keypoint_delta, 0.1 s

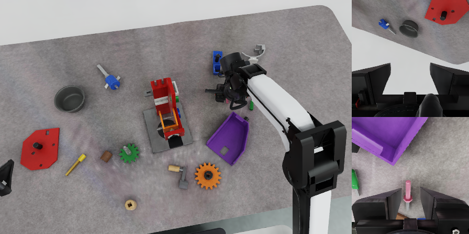R 182 723 376, 2 96 27, -100 0 9, 29. L -383 498 86, 2 60 80, -91 34 -24, 62. Camera 748, 0 92 39, 100 0 0

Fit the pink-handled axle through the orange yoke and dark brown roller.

R501507502504501500495500501 L500500500496502499504499501
